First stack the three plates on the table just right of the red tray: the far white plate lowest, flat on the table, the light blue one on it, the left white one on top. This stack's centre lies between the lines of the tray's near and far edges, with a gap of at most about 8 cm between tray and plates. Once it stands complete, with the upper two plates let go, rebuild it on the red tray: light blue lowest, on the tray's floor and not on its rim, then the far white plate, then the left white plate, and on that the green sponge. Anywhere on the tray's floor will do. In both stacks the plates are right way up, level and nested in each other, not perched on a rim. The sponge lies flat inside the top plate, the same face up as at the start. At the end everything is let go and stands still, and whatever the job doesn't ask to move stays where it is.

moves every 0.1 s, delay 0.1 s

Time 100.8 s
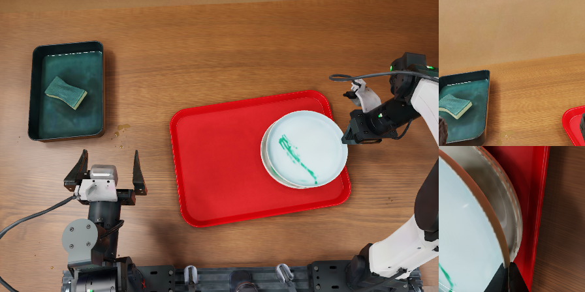C573 R570705314461592492590539517002 L445676300500509600600508500097

R498498501
R498498501
R498498501
R498498501
R498498501
R499498501
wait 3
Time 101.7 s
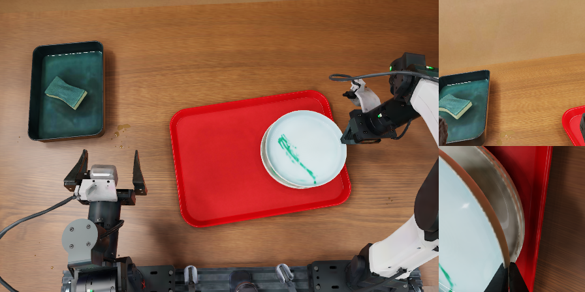C573 R570705314461592492590540516002 L445676300500509600600508500097

R499503501
R498507502
R498507500501500499498
R497508499
R498509499
R498509500
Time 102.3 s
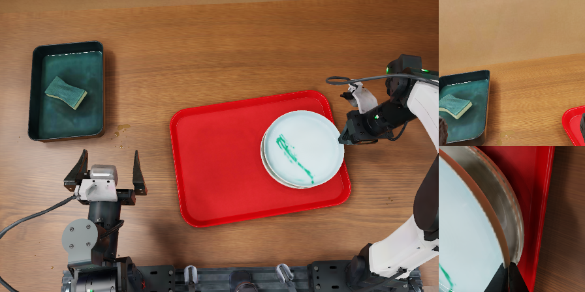C573 R569707315461592494590540517002 L445676300500509600600508500097

R498510499
R498510499
R499507499
R500505499
R500503499
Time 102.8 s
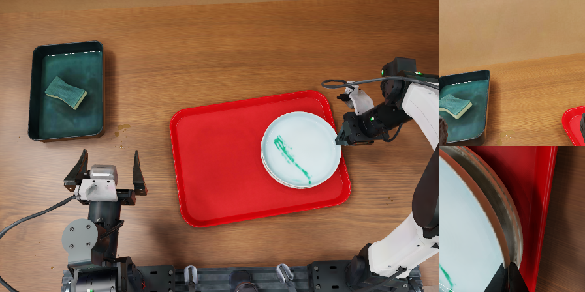C573 R568710315461592494590539517002 L445676300500509600600508500097

R500502499
R500502499
R501502499
R501502499
R501502499
R501502499
R500502499500500500519
R500502499500500500519
R501501499500500500513
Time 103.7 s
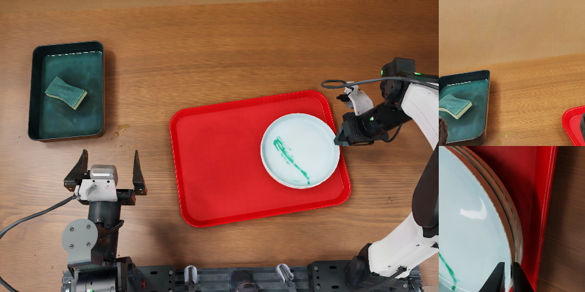C573 R568710315461592494590540517013 L445676300500509600600508500097

hold
hold
hold
R503489505503500498500 L492502508498498499473
R503477511507500498500 L484504516496497498473
R503470511507500498500 L479512522489494494488
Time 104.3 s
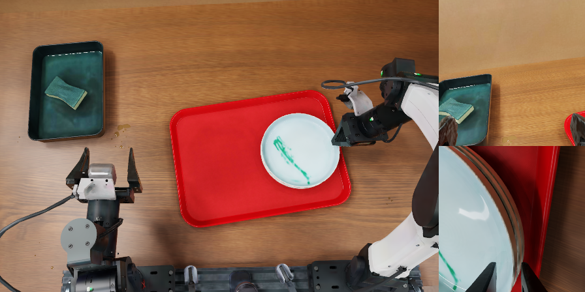C573 R568710315460592494590540517020 L443674301498507600600509502077

R504463511507500498500 L480514523485492490500
R505454510507502498500 L481502522486490489500
R506448508507504498500 L477492522490487490500
R506453508507505498500 L479490518494488492500
R519470506504509498500 L477494518491486492500
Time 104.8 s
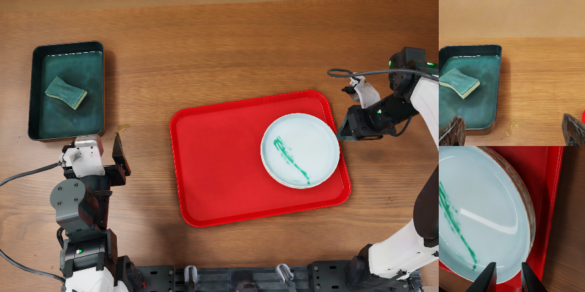C573 R568699315461592495590540517020 L436681310491530595599499510071

R532487500499513499500 L474496520489484490500
R539494499498513499500 L470494524488482490500
R538494501500510499500 L468495525488482490500
R524494504502505499500 L468494524488481490500
R514495504502502498500 L468494525488481490500
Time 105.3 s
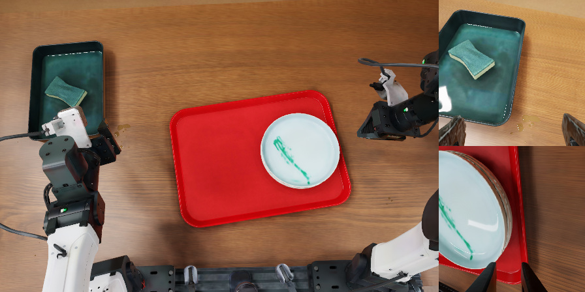C573 R578695314460592499592540502020 L428685318481554582595490529071

R506495504 L468495525488481490500
R505495504 L468495526488480490500
R505495504 L469496526488481490500
R505495504 L469496526488481491500
R505495504 L468496526488481491500
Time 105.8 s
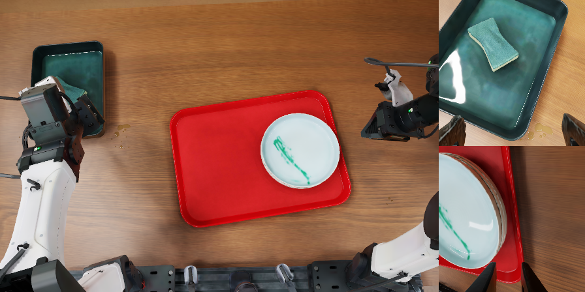C573 R580695314460592500592540501020 L418687327476576561585487551071

R505496503 L469497526488481491500
R504497501 L468498527488481491500
R504498500 L469499527488481492500
R503499500 L469501527487481492500
R503499500 L470502527487481492500
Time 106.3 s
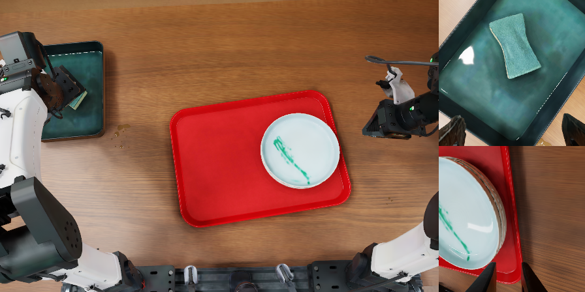C573 R580694315460592501592540501020 L408688336478591534571490570071

R503499500 L471508527488481493500
R503499500 L473514526488481493500
R503499500 L480522521491485495500
R503499500 L485525517495488498500
R503499500 L491522510496492499500
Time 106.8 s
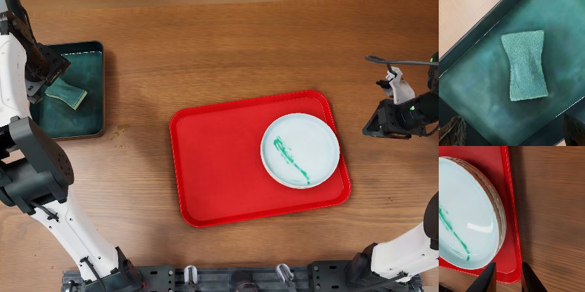C573 R580694315461592501592539502020 L400694346485598512555498584071

R502499500 L492517507497494499500
L493514506498495500500
L494513504498496500500
L495512502498497500500
L495512502499497501500
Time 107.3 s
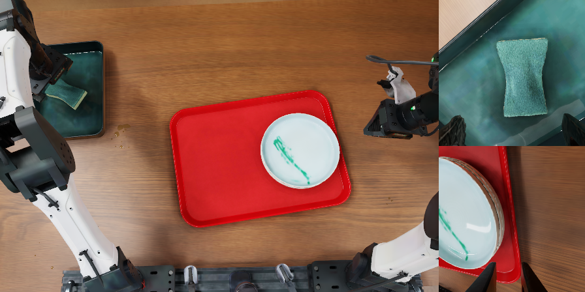C573 R581694315461592501592539502020 L399700349487599508551500586071

L495512502
L496513502
L497517499497498500500
L498517497497499500500
L498516497497499500500
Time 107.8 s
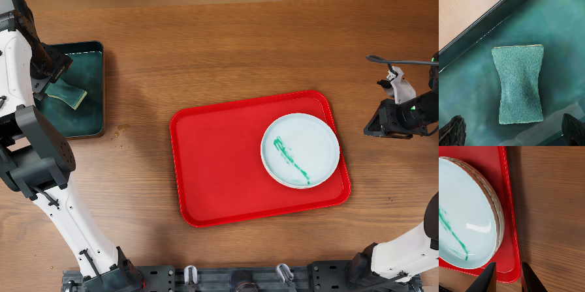C573 R581694315461592501592539502020 L398701350486599510550498587071

L498512496497499500500
L498512495496498500500
L498512495496498500500
L498512495496499500500
L498511495497499500500
L498510495497499500500
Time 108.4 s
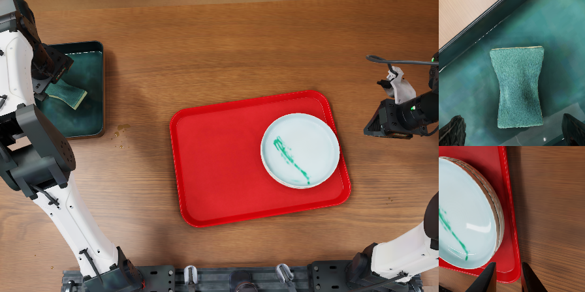C573 R581694315461592501592539502020 L398702351486599510550498587071

L498510495497499500500
L499510495497499500500
L499510495497499500500
L498510495497499500500
L498510495497499500500
L499510495497499500500
L499510495497499500500
L498510495497499500500
L498510495496499500500
L498510495497499500500
L498510495497499500500
L499510495497499500500
L498510495497499500500
L498510495497499500500
L498510495497499500500
L498510495497499500500
L498510495497499500500
L499510496497499500500
L498508496497499500500
L498506497
L498503498
L498502498
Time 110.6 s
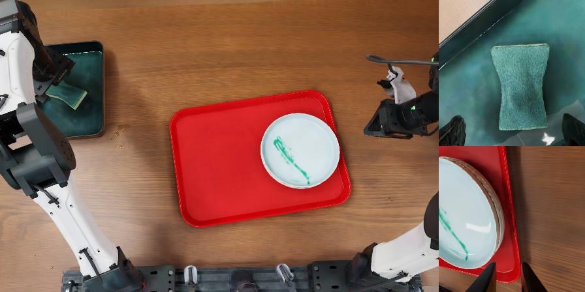C573 R581694315461592501592539502020 L398704350487599508550500587071

L498501498
L497509501
L496517504499498501500
L496523506
L496522504
L497518502
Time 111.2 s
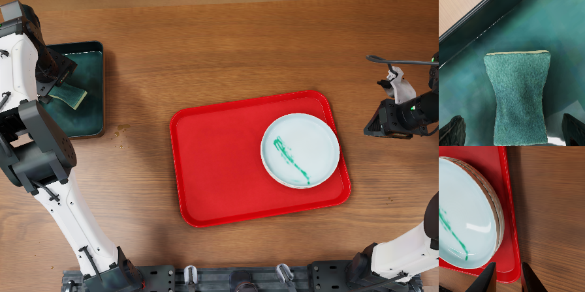C573 R581694315461592501592539502020 L398709352487599508549500587071

L498513501499498501500
L498512500
L498512499
L499513498
L499513498
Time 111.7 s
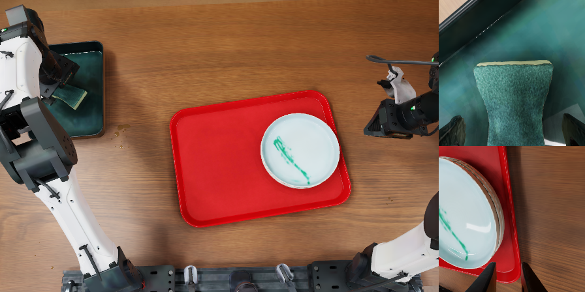C573 R581694315461592501592539502020 L397714353486599508548499588071

L499513498
L499510498
L499507498
L499505498
L499503498
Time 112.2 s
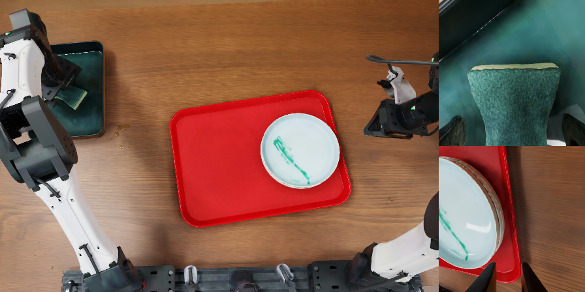C573 R581694315461592501592539502020 L397717353486599508548500588071

L499503498
L499503498
L499503499
L498503499
L499503499
L499502499
L499502499
L499502499
L499502499
L499502499
L499502499
L499502499
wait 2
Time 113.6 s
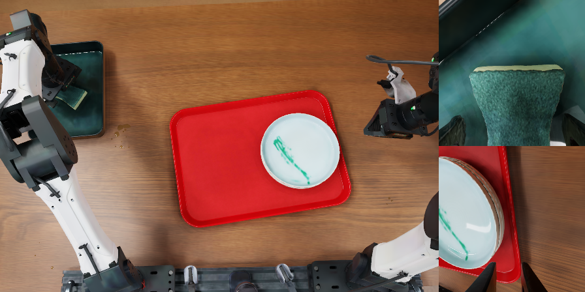C573 R581694315461592501592539502020 L397717353486599507547501588071

hold
L500501500500500500495
L500501500500500500495
L500500500500500500493
L500500500499500500493
L500500500500500500493
L500500500500500500493
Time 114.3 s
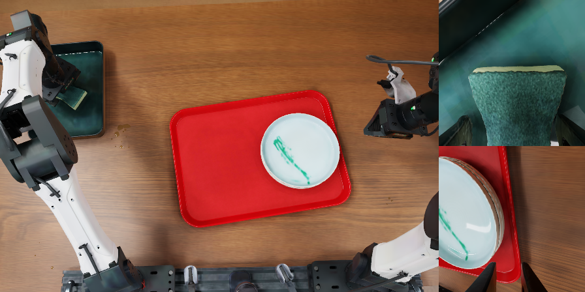C573 R581694315461592501592539502020 L397718352486599507547501588061

L500498500500500500493
L500498500500500500493
L500498500500500500493
L500498500500500500493
L500498500500500500493
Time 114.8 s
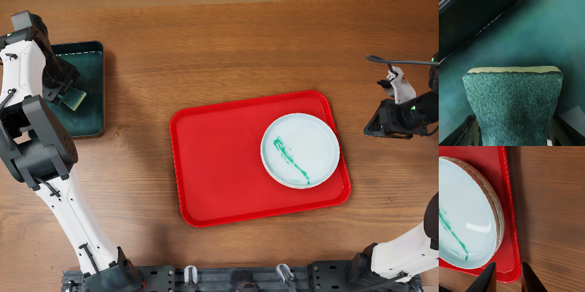C573 R581694315461592501592539502020 L397718352486599507547501588053

L500498500500500500495
L500498500500500500495
L500498500500500500506
L500498501
L500498501
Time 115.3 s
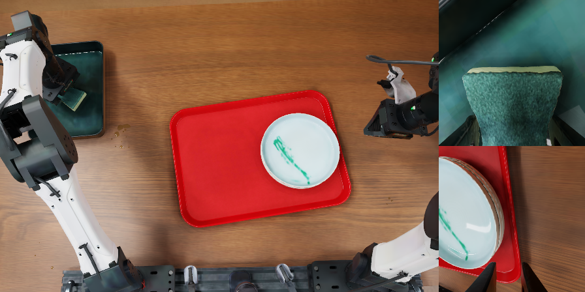C573 R581694315461592501592539502020 L397718352486599506547501588052

L500498502
L499498502
L499498502
L499498502
L499498502
L499498502
L500498502
L499498502
L499498502
L499498502
L499498502
L499498502
L499498502
L499498502
L499498502
L499498502
L499498502
L499498502
L499498502
L500498502
L500498502
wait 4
L498483505504500501500
L496466509507500502500
L497456508506500502500
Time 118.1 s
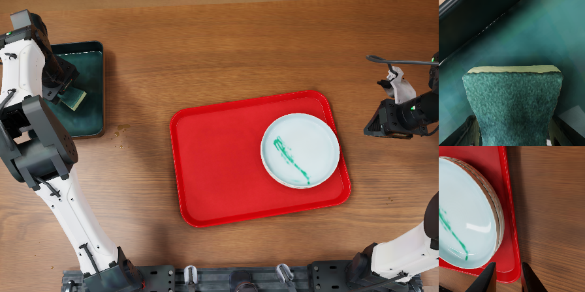C573 R581694315461592501592539502020 L397717353486599507547501588052

L497450506506500502500
L498436505507503502500
L499423502506507503500
L509420501507514503500
L518426501507520502500
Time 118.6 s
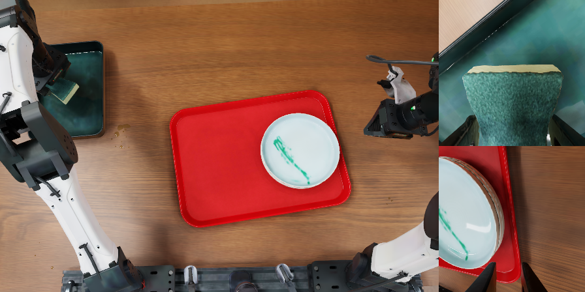C573 R581694315461592501592539502020 L397701352486599505550502587052

L530451494504522501500
L542470495504523500500
L551483492503523499500
L553492487501522498500
L551496485500521497500
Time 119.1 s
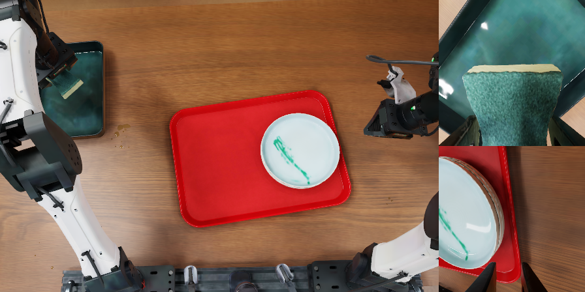C573 R581694315461592501592539502020 L407690349486598510568502573052

L550496484500520497500
L537492489502515498500
L538489490503516498500
L540487488503517498500
L547487485503519498500
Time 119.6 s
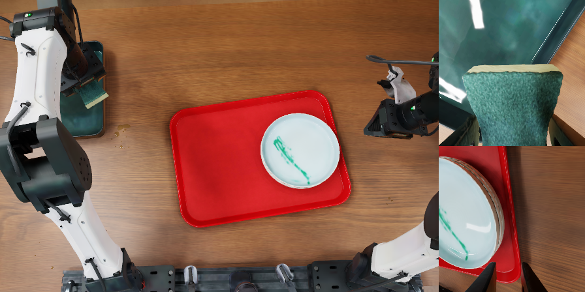C573 R581694315461592501592539502020 L422693345489599509582504557052

L551487485504520497500
L551487485503520497500
L549489484503520497500
L549490484503520497500
L550491482502520497500
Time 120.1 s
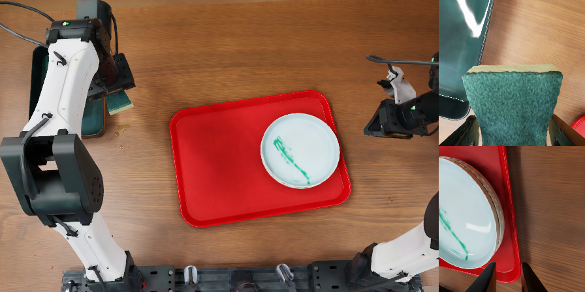C573 R581694315461592501592539502020 L440692341491599512593504537052

L549490483502520497500
L549490483503520497500
L549491483503520497500
L548491482502519496500
L548492481502519496500
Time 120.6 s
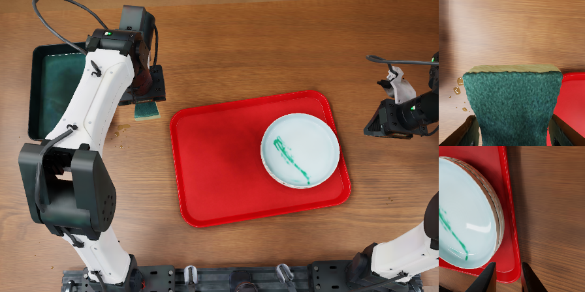C573 R581694315461592501592539502020 L458691336494599514599504513052

L548492481502519496500
L547492480502519496500
L548492480502520496500
L547492480501520496500
L547492480501519496500
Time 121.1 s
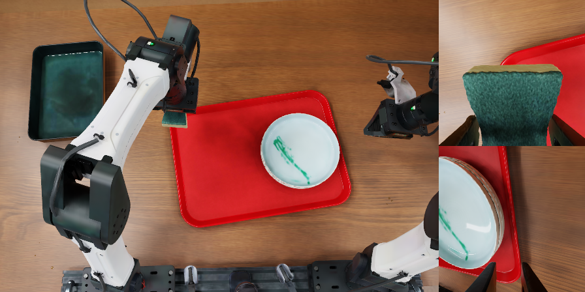C573 R581694315461592501592539502020 L476691331498599514599504490052

L546492480501519496500
L547493481501519496500
L547493482501520496500
L548493484501520496500
L549494485500520496500
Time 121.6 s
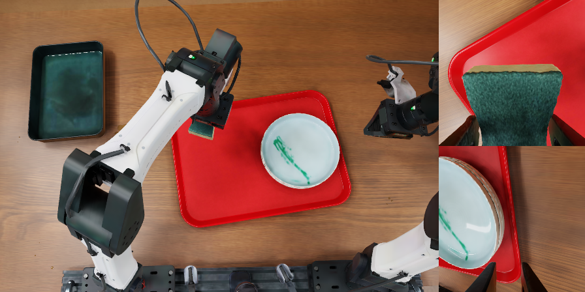C573 R581694315461592501592539502020 L493690325502599515594503467052

L548497485499519497500
L548499483498520497500
L549499483498520497500
L549498483499520497500
L549498483499520497500
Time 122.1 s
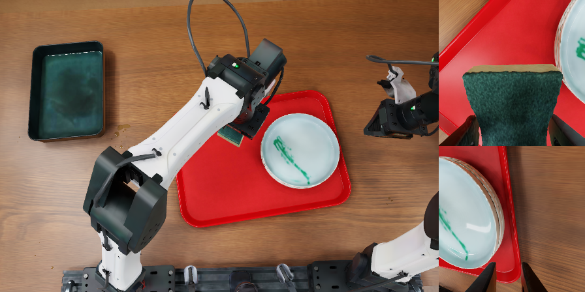C573 R581694315461592501592539502020 L511690321506599514584503446052

L548498482498520497500
L548498482498520497500
L548501482498518497500
L548504482498516497500
L547507482498515497500
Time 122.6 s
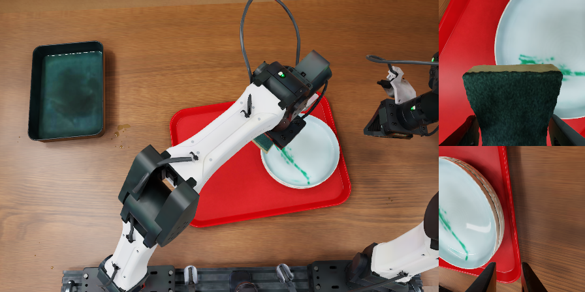C573 R581694315461592501592539502020 L529690316508599513570503428052

L534505485498511497500
L525512488498508497500
L518516491498506497500
L518519493498505497500
L515521489497505499500
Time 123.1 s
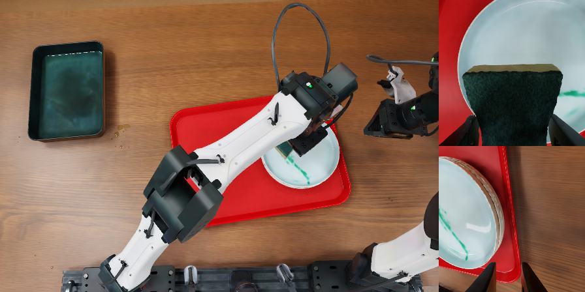C573 R581694315461592501592539502020 L540695314511599513563503422052

L512520488497505499500
L510517488497504499500
L506516488496503499500
L504517488496503500500
L503519487496503500500
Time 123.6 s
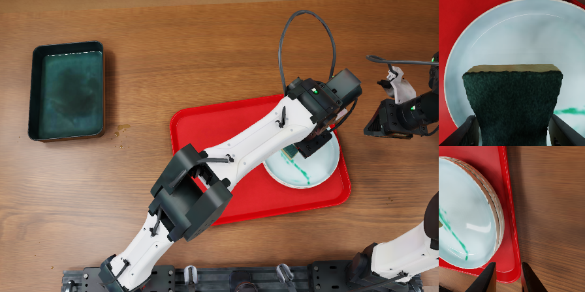C573 R581694315461592501592539502020 L544699315513598514561503421052

L503519487496503500500
L503518487495503501500
L503514487495503501500
L503511487496503500500
L504506488497503499500
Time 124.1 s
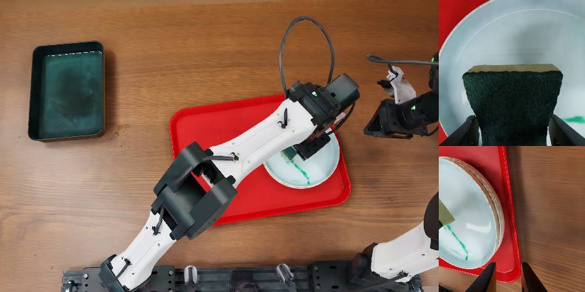C573 R581694315461592501592539502020 L544704314511599513561503421052

L504505488497503499500
L503505488497503499500
L503505488497503499500
L503505488497503499500
L502505488496503499500
L502505488496503499500
L502502490497502499500
L502502491498502499500
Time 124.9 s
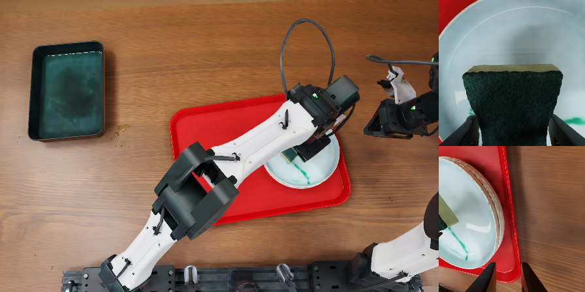C573 R581694315461592501592539502020 L544705314512599512561502421052

L502502491498502499500
L502502491498502499500
L502500492498502499500
L502500493
L502500493
L502500493
L502500493
L502500493
L501500493
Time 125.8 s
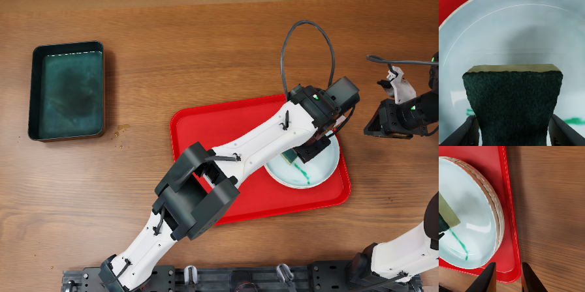C573 R581694315461592501592539502020 L544705313512599511560502420052

L501499495
L501497498
L501495500
L501495500
L501495500
L501495500
L502500500
L503503500
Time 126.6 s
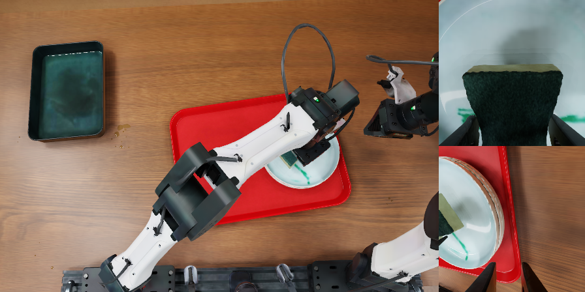C573 R581694315461592501592539502020 L544706311512599509560500420052

L503504500
L502505499
L502508499
L502511499
L502512499
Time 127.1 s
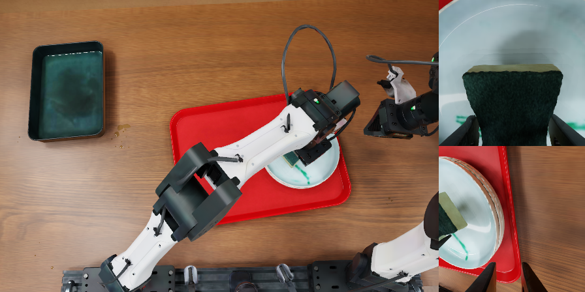C573 R581694315461592501592539502020 L546707312513599510559500420052

L502514498
L500514498
L499512498
L499509498
L499508499
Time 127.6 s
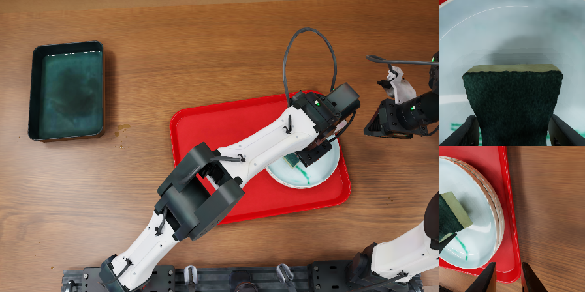C573 R581694315461592501592539502020 L546709312514599510559500419052

L499508499
L499508499
L499508499
L499508499
L499507499
L499504499
L500502499
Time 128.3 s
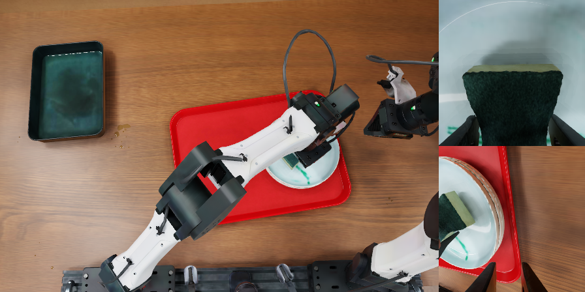C573 R581694315461592501592539502020 L546710312513599510559500419052

hold
hold
L500501499500500500519
L500502499500500500519
L500501499499500500511
hold
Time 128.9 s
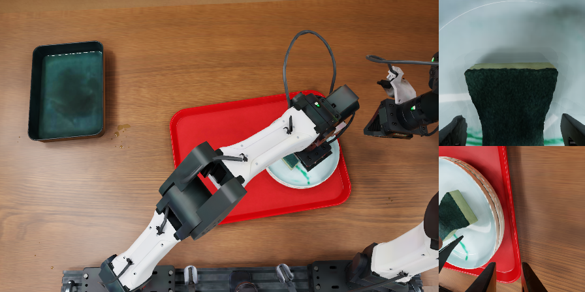C573 R581694315461592501592539502020 L546711311513599510559500419070

hold
hold
L503483503502499498500
L506466506504499495500
L507457507505499494500
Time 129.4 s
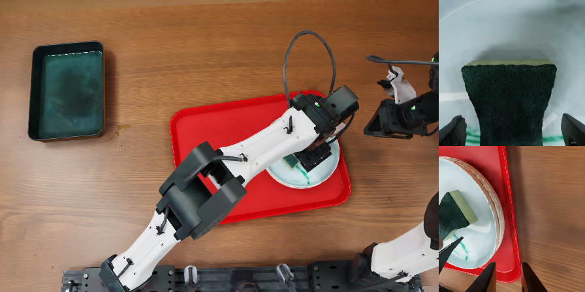C573 R581694315461592501592539502020 L546711311512599508559500419070

L508449508505499494500
L500436513505497494500
L495425521506494493500
L486441531506491493500
L479460539506488494500
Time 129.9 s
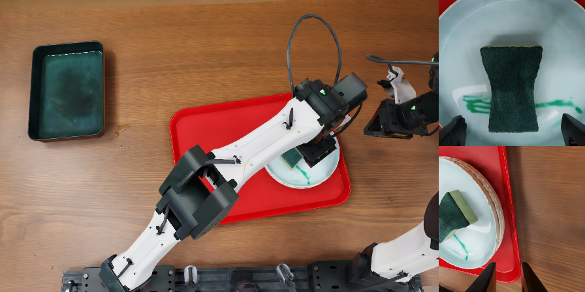C573 R581694315461592501592539502020 L545698312511599508560500420070

L470477541503486497500
L468484538503487498500
L471490537503488498500
L469497534502488499500
L477497526502491500500
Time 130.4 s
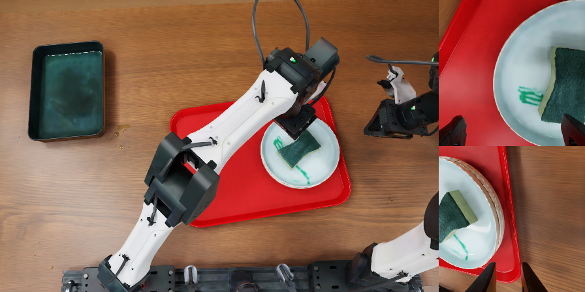C573 R581694315461592501592539502020 L533695325510599510571499430070

L476497525502491500500
L475497524502491500500
L475496523502491500500
L476496522502491500500
L482496518502493500500
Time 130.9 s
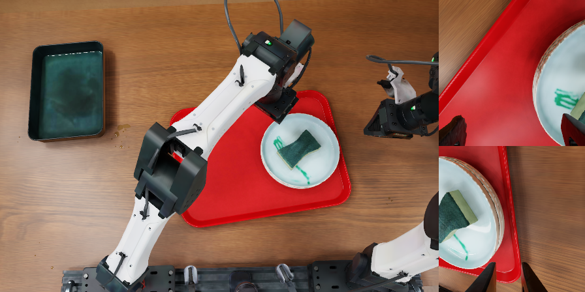C573 R581694315461592501592539502020 L524695333510599511578499438070

L485496515502495500500
L487496514502496500500
L488496513502497500500
L488496513502497500500
L488495513502497500500
